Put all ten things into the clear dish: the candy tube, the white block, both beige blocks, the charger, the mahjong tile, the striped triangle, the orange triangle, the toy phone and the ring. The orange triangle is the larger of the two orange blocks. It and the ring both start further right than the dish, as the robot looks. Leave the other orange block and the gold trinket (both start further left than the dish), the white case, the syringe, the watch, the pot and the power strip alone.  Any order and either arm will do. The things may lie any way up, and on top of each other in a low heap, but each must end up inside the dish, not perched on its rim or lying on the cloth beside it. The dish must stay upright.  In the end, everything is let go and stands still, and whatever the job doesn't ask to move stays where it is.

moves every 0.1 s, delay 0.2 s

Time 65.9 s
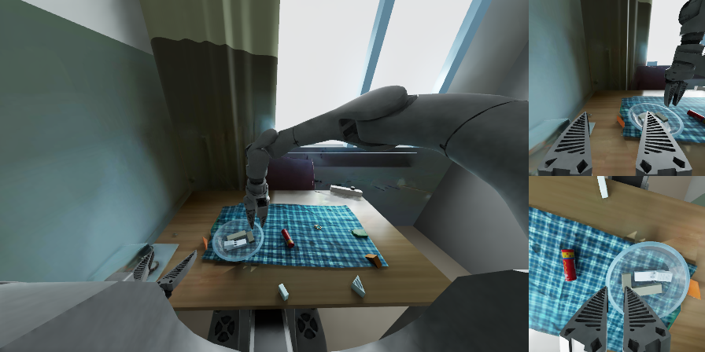C528 R498627374499600508402500481034e568517329 L431607327498524597600500502118e443546169 E500527

R570495503499530502500e559494481
R570496503499532502500e556497478
R571497501499534502500
R570496502499535502500
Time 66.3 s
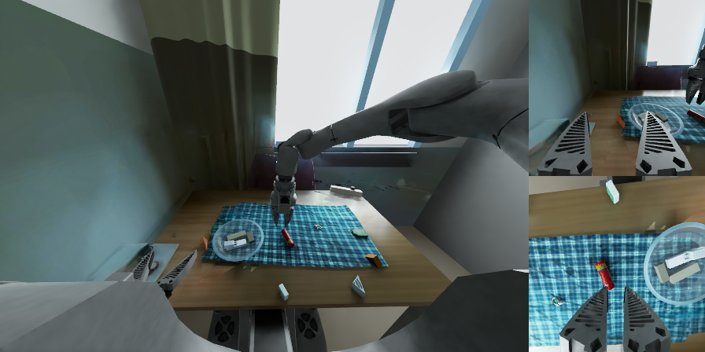C528 R527627376501600507402499521034e590513324 L431607327498524597600500502118e443546169 E500527

R569496502499535502500
R568497502499535502500
R568497502498536502500
R569497502498535502500
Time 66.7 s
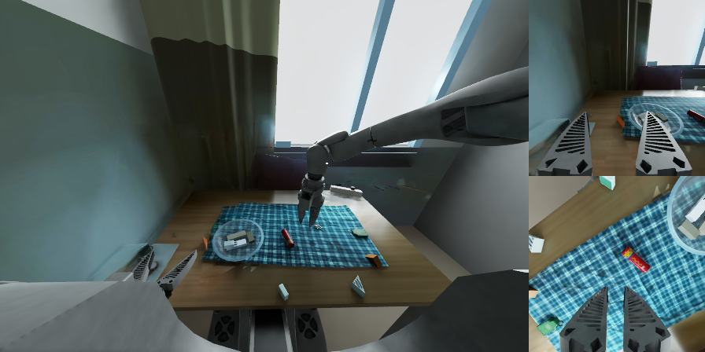C528 R555626377502600505423498564034e607513314 L431607327498524597600500502118e443546169 E500527

R570497502499535502500
R570498502499533502500
R570498502499532502500
R568504501499529502500
